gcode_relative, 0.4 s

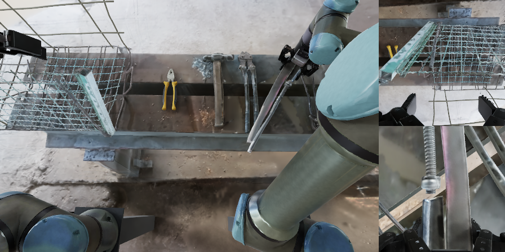R 595 -381 64, 2 2 -100, 58 81 2, 67. L 372 357 413, 45 -1 -89, 2 100 0, 88. Camera 73 -2 763, 38 2 -93, 2 -100 -1

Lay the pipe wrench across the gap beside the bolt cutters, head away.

T1 G91 G1 X6.4 Y14.6 Z0.0 A0.1 B-0.2 C9.8 S27.5
T2 G91 G1 X0.0 Y0.0 Z0.0 A0.0 B0.0 C0.0 S87.6
